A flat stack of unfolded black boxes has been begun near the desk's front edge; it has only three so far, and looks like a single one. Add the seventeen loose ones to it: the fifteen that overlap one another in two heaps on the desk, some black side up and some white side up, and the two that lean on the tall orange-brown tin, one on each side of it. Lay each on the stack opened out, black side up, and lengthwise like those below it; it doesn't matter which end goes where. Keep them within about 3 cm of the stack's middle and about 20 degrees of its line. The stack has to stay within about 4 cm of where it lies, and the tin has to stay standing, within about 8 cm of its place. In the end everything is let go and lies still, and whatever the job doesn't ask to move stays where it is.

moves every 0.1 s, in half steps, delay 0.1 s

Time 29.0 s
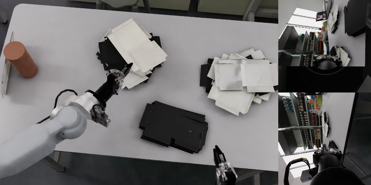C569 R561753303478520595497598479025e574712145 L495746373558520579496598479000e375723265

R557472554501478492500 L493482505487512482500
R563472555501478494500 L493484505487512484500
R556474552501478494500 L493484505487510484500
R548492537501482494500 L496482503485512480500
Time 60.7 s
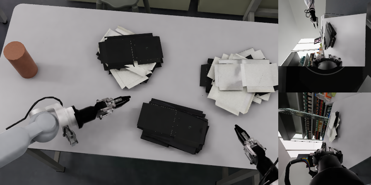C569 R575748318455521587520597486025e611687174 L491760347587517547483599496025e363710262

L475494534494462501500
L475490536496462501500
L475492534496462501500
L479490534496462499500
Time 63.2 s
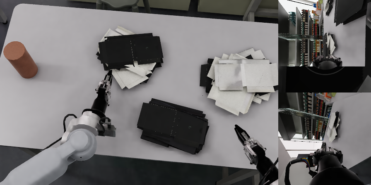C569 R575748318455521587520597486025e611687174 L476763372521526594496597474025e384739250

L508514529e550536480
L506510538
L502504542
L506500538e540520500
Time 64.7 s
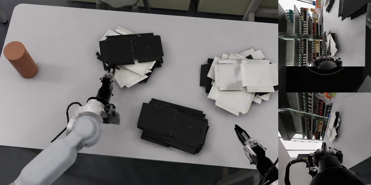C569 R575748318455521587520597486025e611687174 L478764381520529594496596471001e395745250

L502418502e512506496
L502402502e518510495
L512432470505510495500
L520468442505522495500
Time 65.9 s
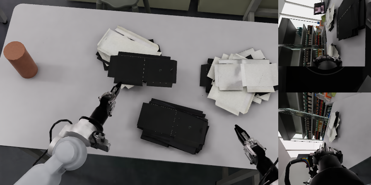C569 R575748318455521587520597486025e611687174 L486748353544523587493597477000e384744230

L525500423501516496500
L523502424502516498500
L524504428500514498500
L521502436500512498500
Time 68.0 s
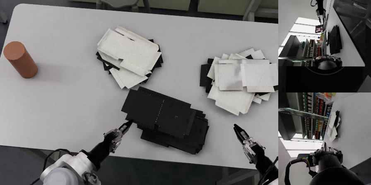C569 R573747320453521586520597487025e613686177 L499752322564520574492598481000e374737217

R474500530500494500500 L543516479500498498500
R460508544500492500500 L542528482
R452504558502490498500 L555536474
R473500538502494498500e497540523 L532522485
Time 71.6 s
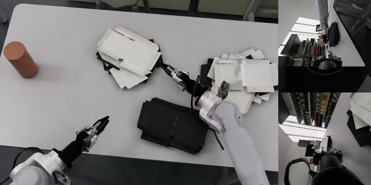C569 R519766380429519568523597497025e588727242 L474748325565520573492598480024e356717215

R504502499 L455492523
R504500501 L455490521500502500500
L449492524
L459492520
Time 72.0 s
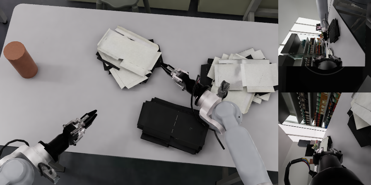C569 R520766380429519567523597497025e589725244 L464746330566520573491598480024e351709216

Re514480510 L466494515
Re514478510 L479496509
L483504507
L485506506
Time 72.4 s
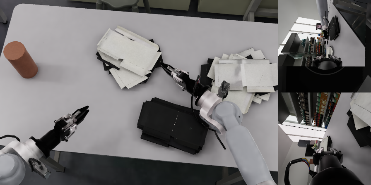C569 R520766380429519567523597497025e590723244 L460745332566521573491598480024e350705217

L483508509500502500500
L485506508
Re509484509 L485506508
Re511482508 L485504508
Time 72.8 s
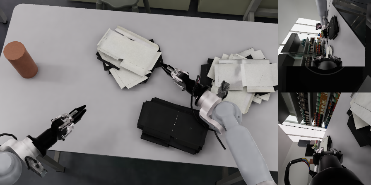C569 R520766380429519568523597497025e591723245 L457747333566520572491598480024e349704217

L489504506
L493504505
hold
hold
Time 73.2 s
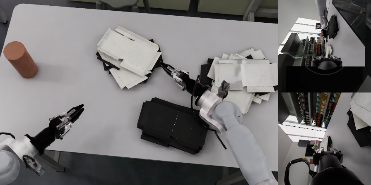C569 R520766380429519567523597497025e592721246 L455748334566521572491598480024e349703217

hold
hold
hold
hold
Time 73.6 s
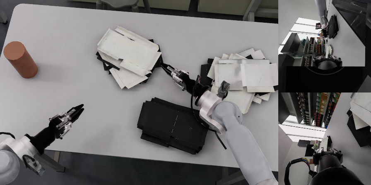C569 R520766380429519567523597497025e592721246 L455748334566521572491598480024e349703217

hold
R495506509494498499500 L500486500493502495512
R491512518490496500500 L500472500488504490512
R485512524490496500500 L500472500482506485509
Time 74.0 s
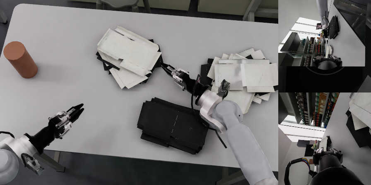C569 R520767381428521566523597495025e591721247 L455746334568521571494597477030e349702218

R483516523490496498500 L502480498475508480500
R477510524494498499500 L498486502472508478500
R470500527e483490533 L497484507472506478500
R469500523e484488531 L497486507471506480500
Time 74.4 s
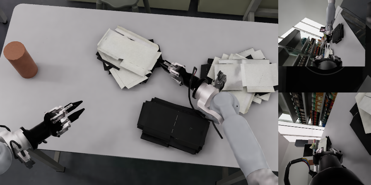C569 R516769386427525564524597490025e587720253 L456742334575522563508591459035e347699220

R473500520 L499486506471506480500
R484500513500500500475 L499486506471506482500
R492502503500500500475 L501488504469508482500
R498502500500500498484 L501486504469508482500
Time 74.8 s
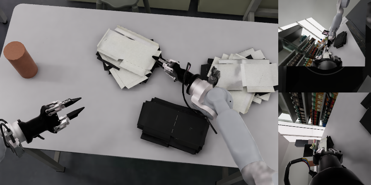C569 R512768389427525564524597490008e585719257 L456739335581523554519577439035e347698224

L499488504467506483500
R496476499e517480504 L501488504467506485500
R496450499e526472500 L501488504468508487500
R498428498506494497500 L501488504468508487500
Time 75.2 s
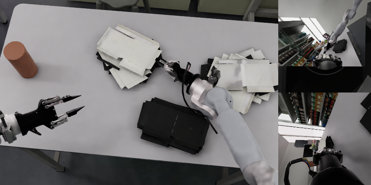C569 R512765389428526564525596489000e587717257 L456735335587524543524555420035e347697229

R495422495510490497500 L499488506468506489500
R497444496508492497500 L501492504479502493500
R499458490515486494500 L501492504479504493500
R497466478523478491500 L502492500468506489500
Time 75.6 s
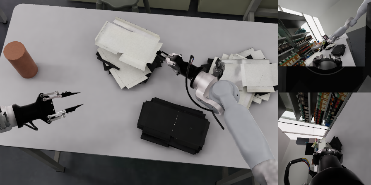C569 R512754388424523561527596497000e591712257 L456733336590525536525539411035e347698232

R508466471525478490500 L501484506464506489500
R510468462527478490500e524464500 L503486504464506491500
R509468454527476490500e528460498 L503484506464506491500
R506468448527476490500 L503486504462506491500
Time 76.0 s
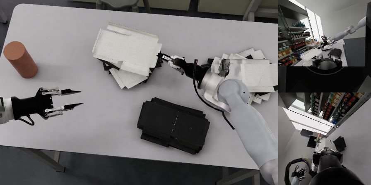C569 R513746380415517550532592523000e595707257 L457730336593527524522509403035e350702237

R504464449529476492500 L501484504463506493500
R504466449529476494500 L501484504463506493500
R504464449530478496500 L503484504463504493500
R509466450530478496500 L503486504463504495500
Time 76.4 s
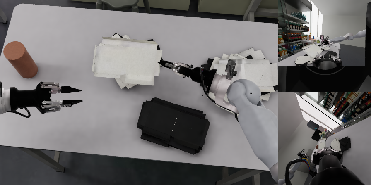C569 R513739371409512540531584544000e598702255 L457728337595528514519484403035e352705242

R506466447530478496500e514472498 L502486502463506497500
R507464450530480498500e512474500 L503486504463506497500
R505482469518488497500 L503492504480504499500
R502484473516488500500 L502496502486502500500
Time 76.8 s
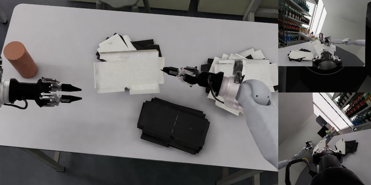C569 R515732361404507528524572565000e601698254 L457725337596528503515459410035e354706248

R501480467518486499500 L502500498482502501500e496480517
R506480473518488499500 L502498498484502500500e495476519
R504488483510494500500 L498504500490502503500
R502490488510494500500
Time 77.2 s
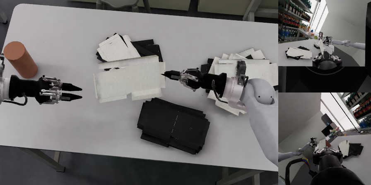C569 R515728355402504521518564575000e601697254 L457725337596529500515451414035e354704251

R502488486512492500500
R502488488512492500500 L501504496e492478503
R499488490510492500500 L501504496e490474503
R499490490510494500500 L498504498
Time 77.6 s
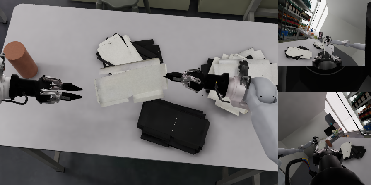C569 R516726352401502516514558580000e601697255 L457725337596529499514450414035e354702252

R499492494508496501500
R499494492512492500500
R499494490518488501500
R499496496512492502500 Le492480503
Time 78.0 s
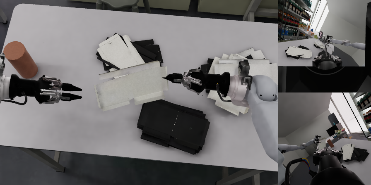C569 R516724350401500511509552585000e600697256 L457725337596529499514450414035e353701252

Le492480503
hold
hold
hold
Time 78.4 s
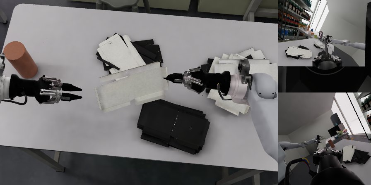C569 R516724350400499508507549587000e599697258 L457725337596529499514450414035e352699252

hold
hold
hold
hold
hold
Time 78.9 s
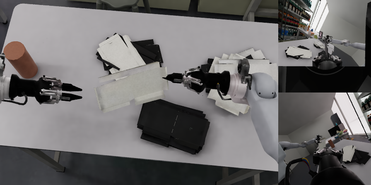C569 R516724350400499508507549587000e599697258 L457725337596529499514450414035e352698252

hold
L511500492500496500500
L524500482498492498500
L531502475496494499500
L531504479496494501500
